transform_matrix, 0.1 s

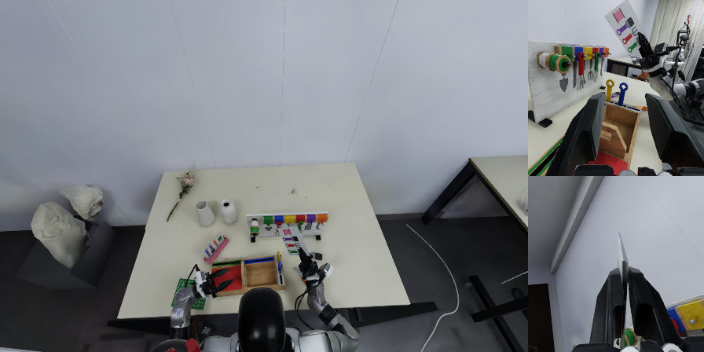R 288 -142 262, 56 28 78, 74 -58 -33, 4. L 231 127 192, 38 -92 14, -92 -36 13, 37. Camera -54 -19 1076, 65 0 -76, -4 -100 -3
right matrix: -0.356 0.745 0.564 0.288 -0.764 -0.580 0.282 -0.142 0.537 -0.330 0.776 0.262; gripper: 0.004
left matrix: 0.067 -0.924 0.376 0.231 0.173 -0.361 -0.916 0.127 0.983 0.127 0.136 0.192; gripper: 0.037

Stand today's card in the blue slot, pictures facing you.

right matrix: -0.318 0.780 0.538 0.290 -0.851 -0.486 0.201 -0.130 0.419 -0.394 0.818 0.273; gripper: 0.000
left matrix: 0.138 -0.930 0.342 0.243 0.290 -0.292 -0.911 0.101 0.947 0.225 0.229 0.208; gripper: 0.036
